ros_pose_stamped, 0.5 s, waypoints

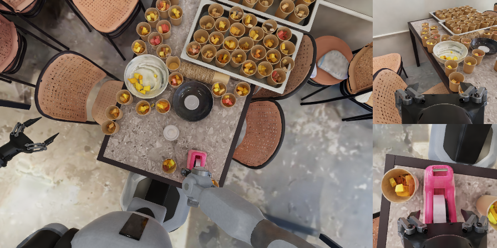R 271 -158 64, -1 0 -100, -16 99 0, 88. L 292 443 263, 74 -31 -59, -39 -92 -1, 90. Camera 424 -63 1053, 5 1 -100, 31 -95 0
right_pose: {position: {x: 0.2710, y: -0.1585, z: 0.0641}, orientation: {x: 0.079, y: -0.997, z: 0.001, w: 0.004}}
right_gripper: {position: 0.0882}
left_pose: {position: {x: 0.2918, y: 0.4433, z: 0.2627}, orientation: {x: 0.874, y: -0.181, z: 0.443, w: 0.086}}
left_gripper: {position: 0.0898}

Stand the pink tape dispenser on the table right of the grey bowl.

right_pose: {position: {x: 0.2714, y: -0.1590, z: 0.0604}, orientation: {x: 0.083, y: -0.997, z: 0.001, w: 0.004}}
right_gripper: {position: 0.0520}
